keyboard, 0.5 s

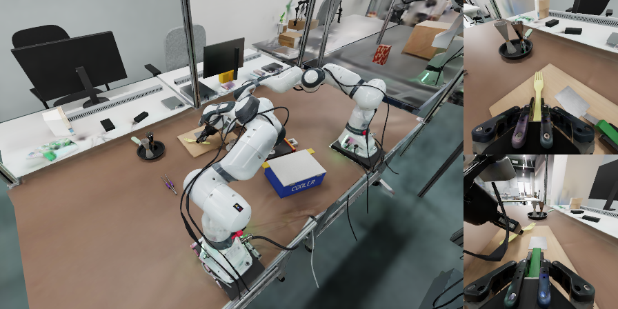R -131 930 1203, -83 38 -42, -45 -1 89, 20. L -205 928 1080, -66 75 6, 14 4 99, 15. Camera 964, 0 70 72, 100 0 0

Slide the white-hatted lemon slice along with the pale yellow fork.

R> x20 L> d1 x15
